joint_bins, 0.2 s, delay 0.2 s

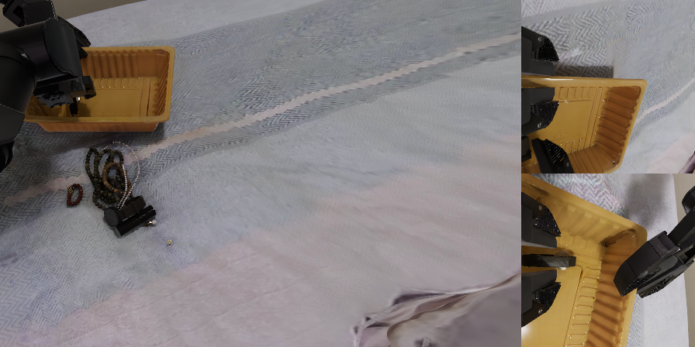R joints -64 -6 82 -74 -46 43 18, 451 211 82, 11 65 -75, 99 -17 -1, 27. L joints -12 22 11 -107 -5 70 -56, 507 309 110, 58 -45 -69, -38 -89 26, 14. Camera 408 -733 818, 29 60 -75, 90 -44 0

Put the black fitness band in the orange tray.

128 128 128 128 128 127 128 87 128 128 128 128 128 128 128 8
